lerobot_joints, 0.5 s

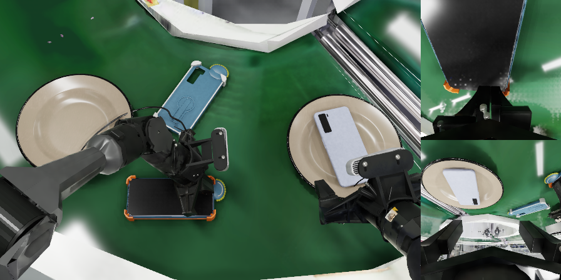R joints 13 63 -42 13 33 -17, 280 -197 192, 62 26 -74, -40 92 -1, 83. L joints -29 111 -64 -40 44 78, 294 32 33, 0 -49 -87, 98 17 -10, 0. Camera 11 8 871, 41 3 -91, 14 -99 3
{"right_j1.pos": 13.4, "right_j2.pos": 62.9, "right_j3.pos": -41.9, "right_j4.pos": 13.2, "right_j5.pos": 33.3, "right_j6.pos": -17.1, "right_grip.pos": 100, "left_j1.pos": -28.9, "left_j2.pos": 110.5, "left_j3.pos": -64.0, "left_j4.pos": -40.1, "left_j5.pos": 43.6, "left_j6.pos": 78.3, "left_grip.pos": 0}

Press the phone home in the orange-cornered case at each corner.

{"right_j1.pos": 13.4, "right_j2.pos": 62.9, "right_j3.pos": -41.9, "right_j4.pos": 13.2, "right_j5.pos": 33.3, "right_j6.pos": -17.1, "right_grip.pos": 100, "left_j1.pos": -29.4, "left_j2.pos": 111.1, "left_j3.pos": -69.8, "left_j4.pos": -34.1, "left_j5.pos": 52.4, "left_j6.pos": 70.2, "left_grip.pos": 0}
